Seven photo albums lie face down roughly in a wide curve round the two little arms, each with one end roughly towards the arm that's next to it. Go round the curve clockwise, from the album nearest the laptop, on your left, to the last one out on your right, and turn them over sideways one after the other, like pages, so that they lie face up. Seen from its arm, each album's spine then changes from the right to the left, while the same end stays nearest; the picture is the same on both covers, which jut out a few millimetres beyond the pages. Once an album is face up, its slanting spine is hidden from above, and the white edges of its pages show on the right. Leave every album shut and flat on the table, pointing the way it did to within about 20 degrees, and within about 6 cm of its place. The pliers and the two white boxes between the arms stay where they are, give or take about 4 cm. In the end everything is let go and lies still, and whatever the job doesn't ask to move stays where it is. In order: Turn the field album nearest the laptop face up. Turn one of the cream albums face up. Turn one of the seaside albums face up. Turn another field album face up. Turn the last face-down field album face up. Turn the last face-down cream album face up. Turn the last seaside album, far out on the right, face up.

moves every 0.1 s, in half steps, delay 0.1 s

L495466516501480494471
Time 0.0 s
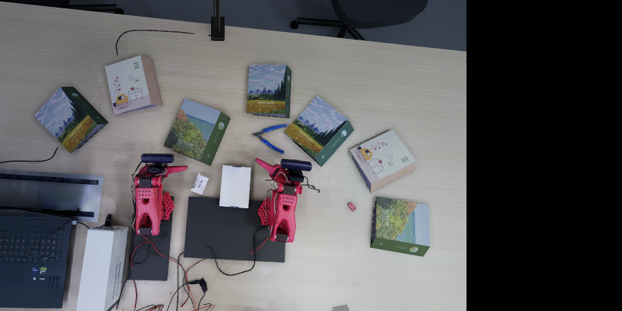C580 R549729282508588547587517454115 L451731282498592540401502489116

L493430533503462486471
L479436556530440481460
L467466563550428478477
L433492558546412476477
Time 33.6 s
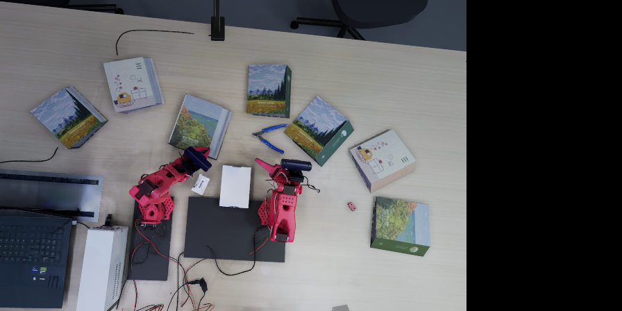C580 R549729282508588547587517454115 L490730300552561560568513428000

L501452508538538539507
L497462506524520522505
L501478512512502501500
L501488512506498497500
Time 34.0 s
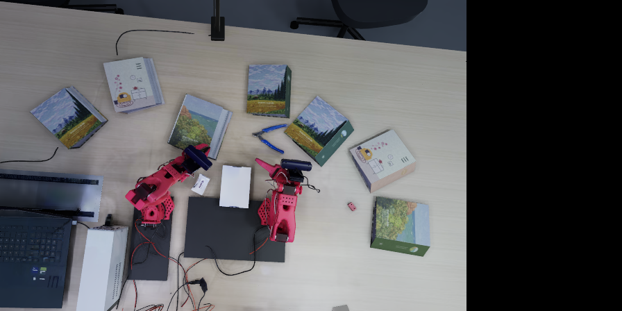C580 R549729282508588547587517454115 L491727300551561560547539421005

L501488512508498495500
L501486514508498495500
L501488514508498495500
L501490510506498497500
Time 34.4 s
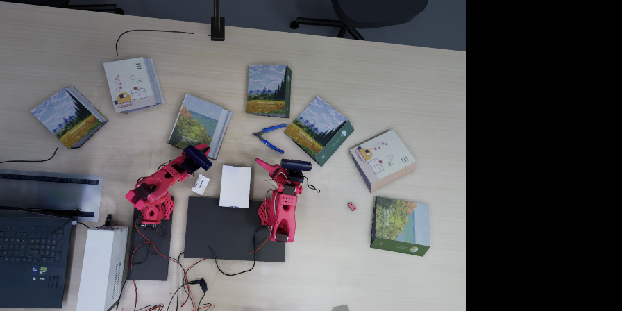C580 R549729282508588547587517454115 L491727300551561560547539421005

L499494508
L501494506
L500496504
hold
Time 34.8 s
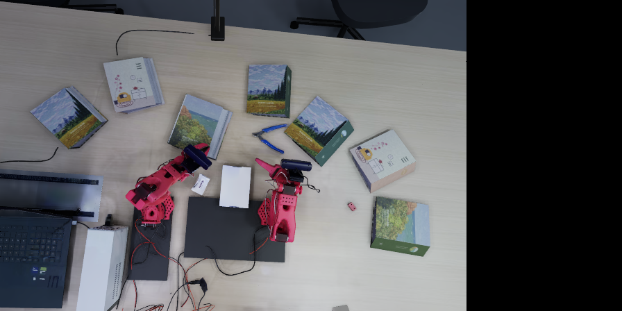C580 R549729282508588547587517454115 L490726301551561561547540421005

hold
hold
R501466516505512508470 L500470498503512516507
R503430532507526515470 L497444494507522532507
R498440550516528519463 L497440490513532537518
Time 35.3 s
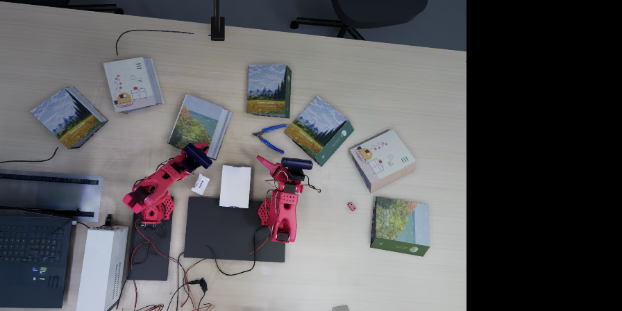C580 R549726283507588547583520449099 L490723301549564559539544419008

R493468559518526521479 L493456485514536541514
R476496568518516523480 L490464479518542543528
R461506584522508524489 L488466473522550544522
R445516583522502526486 L483476465528558546540
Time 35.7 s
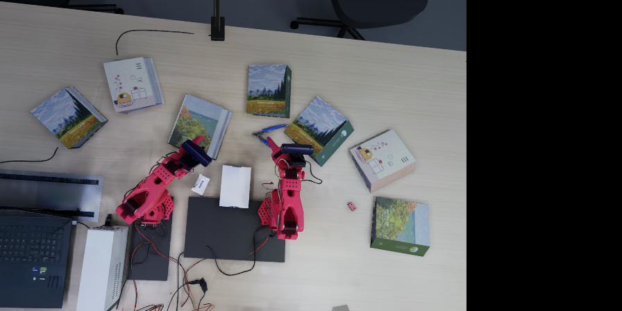C580 R546720297503582558569540440066 L488714297544572553498560420035

R435516582523500528491 L480482460530564548529
R417518580519500534483 L488496473515538529518
R405518581519498538488 L499502488503510508500
R407518566517498537485 L501504494
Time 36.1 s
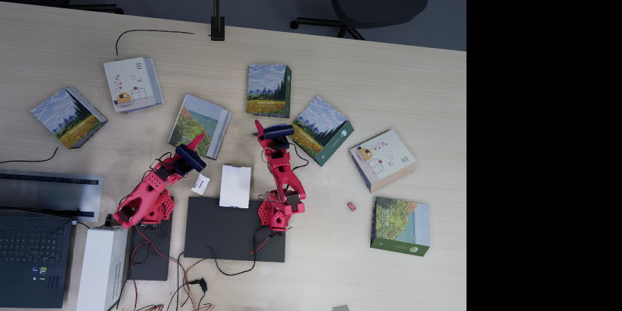C580 R532725314487571569556563446048 L484711292542575552460566437069

R414520554513500537491 L501502494
R449518537509506529494 L502502496
R482518522504510522500 L504504496
R507518515501514516500 L502502496
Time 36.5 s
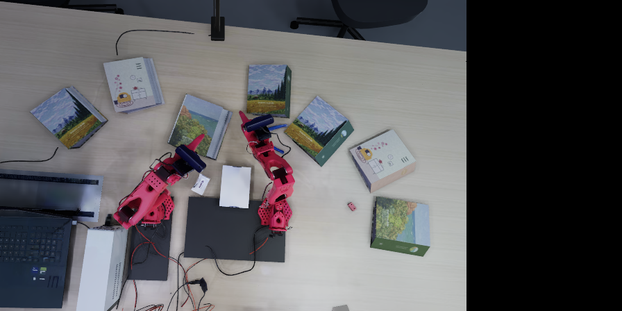C580 R519729323474561575539578450037 L485710292543574551460566437069

R515518515501514512500
R511510509501508506500
R506502505
R502498504
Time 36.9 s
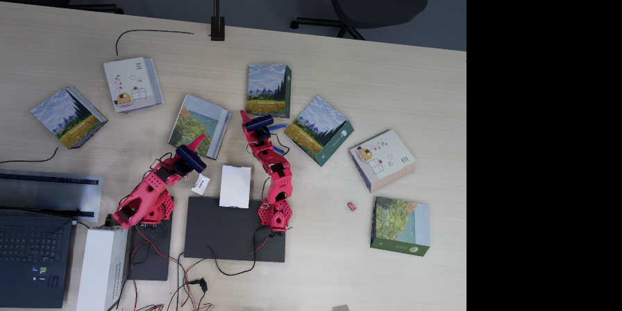C580 R519732325475559576531580448036 L485711292543575551459566437069

R502498504
hold
hold
hold
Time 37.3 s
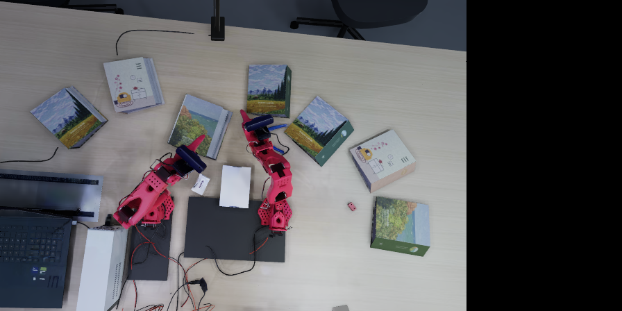C580 R519732325475559577531580449036 L485710292543575551459566437069

hold
hold
R505508510500504502484
R510516519498506502484
R510510525500506500489
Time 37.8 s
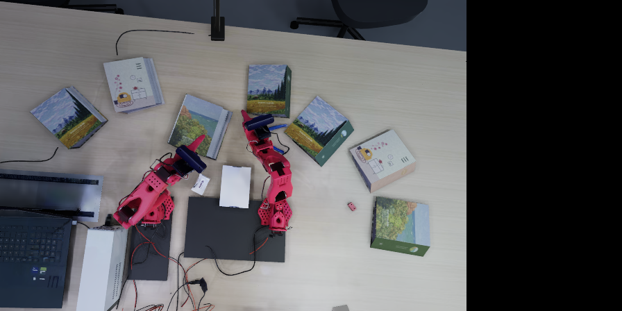C580 R520732327476559577529580448027 L485710292543575551459566437069

R508504527500506500500
R506502520
R505500512
R505482506513504509500
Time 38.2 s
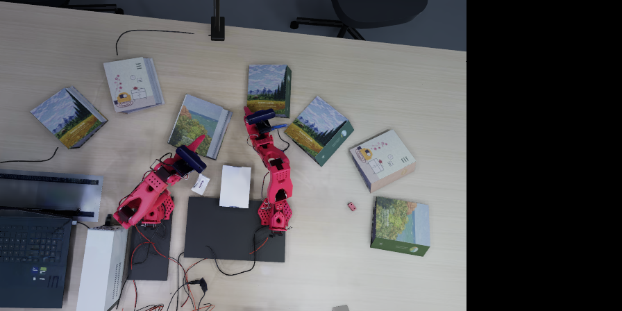C580 R522733332478557579527581448021 L485711292543575551459566437069

R504462504528506518500
R504454500536506521500
R504444502540506523500
R506456501529504516500
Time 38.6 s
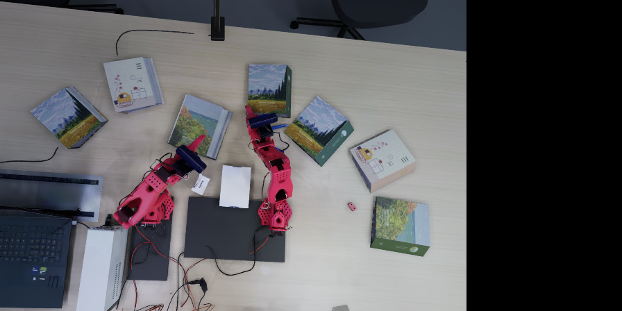C580 R522728332476542588515591461021 L485711292543575551459566437069

R508472501519504508500
R504496502512500497500
R500512502509496487500
R516510501505502490500
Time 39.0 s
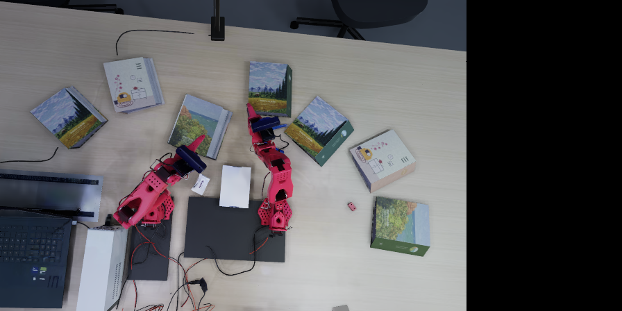C580 R523724332475529592510596473021 L485711292543575551459566437069

R530504497502508496500
R544502498502514498500
R550506498500516498500
R538504497500512498500
